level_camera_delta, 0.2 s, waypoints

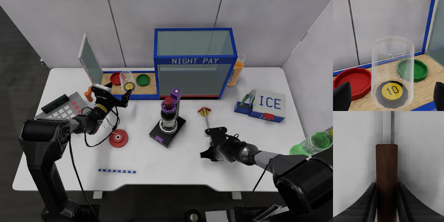R 188 838 245, -2 98 22, 99 0 13, 20. L -210 752 507, 38 24 89, 92 -1 -39, 87. Camera 855, -1 88 47, 100 1 0

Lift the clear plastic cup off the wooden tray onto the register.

R499501454499500501488 L500500500500500500501
